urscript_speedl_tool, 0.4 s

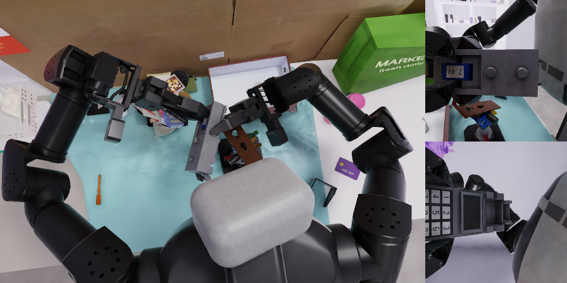R -20 738 134, -77 -36 -52, 45 -89 -5, 72. L -20 735 180, 85 46 -25, -46 89 5, 28. Camera 1116, 0 99 16, 100 0 0

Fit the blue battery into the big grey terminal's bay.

speedl(in_tool([-0.001, 0.000, 0.001, 0.00, 0.00, 0.00]), a=5) # right
rq_move(169) # right
speedl(in_tool([0.002, 0.004, -0.035, 0.00, 0.01, 0.00]), a=5) # left
rq_move(137) # left
